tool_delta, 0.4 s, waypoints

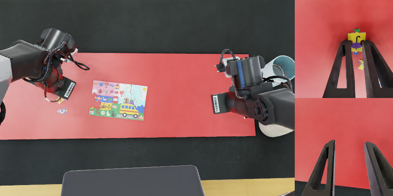R 265 769 154, -4 97 25, 98 -1 19, 30. L -174 833 186, 1 100 0, 91 -1 -41, 13. Camera 852, 8 98 19, 100 -8 0

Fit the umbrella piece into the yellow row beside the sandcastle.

R500500500500500500499 L503499493500501500497
